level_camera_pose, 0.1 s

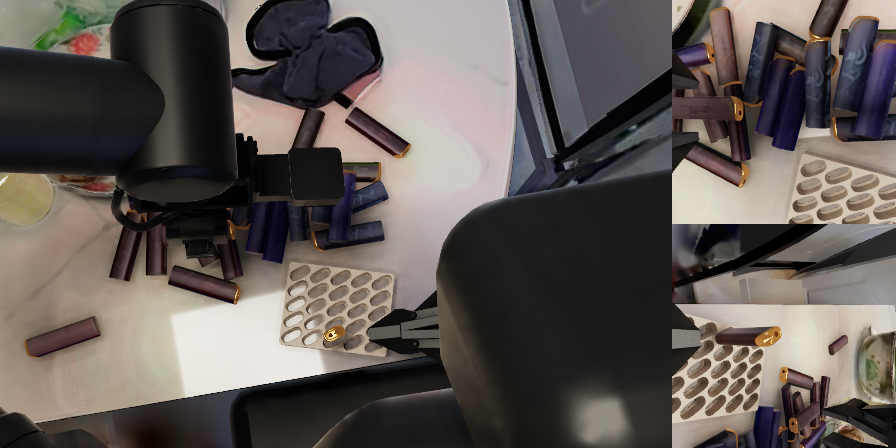R 53 844 79, -83 56 -4, -6 -1 100, 0. L -139 804 186, -14 99 -1, 10 1 -100, 33. Camera 874, 0 97 22, 100 0 0
R513711270417556496494499600000 L465701296486599499510501400033

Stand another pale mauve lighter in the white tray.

R514713269418558496495500600000 L465704297486599499510501400034
